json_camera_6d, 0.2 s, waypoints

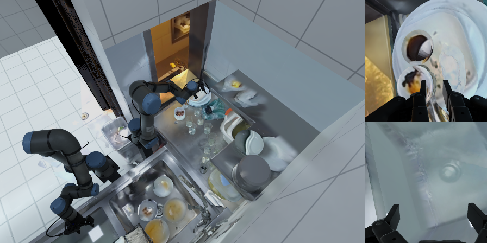R -623 704 1288, 27 77 57, -92 39 -10, 88. L 97 -251 1753, 10 4 99, 46 88 -8, 24. Camera 1900, 1 -51 -86
{"right": {"position": [-0.623, 0.704, 1.288], "rotation": [0.299, 0.500, -0.813, -0.916, 0.388, -0.098], "gripper": 0.088}, "left": {"position": [0.097, -0.251, 1.753], "rotation": [0.881, -0.469, -0.065, 0.464, 0.882, -0.082], "gripper": 0.024}}

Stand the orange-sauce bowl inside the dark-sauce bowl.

{"right": {"position": [-0.623, 0.704, 1.288], "rotation": [0.299, 0.499, -0.813, -0.916, 0.388, -0.098], "gripper": 0.088}, "left": {"position": [0.099, -0.252, 1.762], "rotation": [0.873, -0.485, -0.057, 0.480, 0.873, -0.089], "gripper": 0.016}}
